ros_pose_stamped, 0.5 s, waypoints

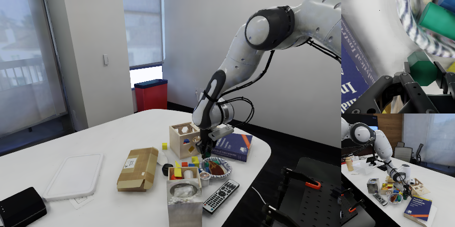R 576 -242 31, 1 -1 -100, 25 97 -1, 38. Camera 158 544 616, 59 -72 -37, -78 -63 -3
pose: {position: {x: 0.5758, y: -0.2417, z: 0.0314}, orientation: {x: 0.124, y: 0.992, z: -0.003, w: 0.003}}
gripper: {position: 0.0382}

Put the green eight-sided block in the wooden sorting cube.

pose: {position: {x: 0.5752, y: -0.2389, z: 0.1059}, orientation: {x: 0.125, y: 0.992, z: -0.003, w: 0.003}}
gripper: {position: 0.0000}
